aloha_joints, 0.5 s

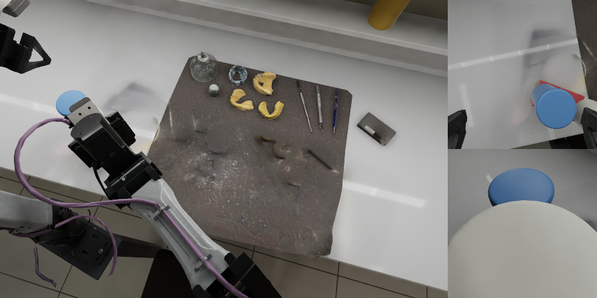R joints 71 141 123 -12 0 2, 223 339 170, 29 82 -50, 94 -34 -2, 65. L joints 40 88 101 -83 16 35, 272 479 300, 43 0 -90, 3 -100 1, 89. Camera 112 -42 761, 32 17 -93, 46 -89 0
[0.702, 1.539, 1.769, -1.451, 0.279, 0.619, 0.99, 1.239, 2.455, 2.146, -0.213, 0.005, 0.032, 0.72]

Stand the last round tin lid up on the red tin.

[0.700, 1.532, 1.791, -1.417, 0.310, 0.622, 1.00, 1.241, 2.534, 2.140, -0.073, 0.002, 0.001, 0.57]
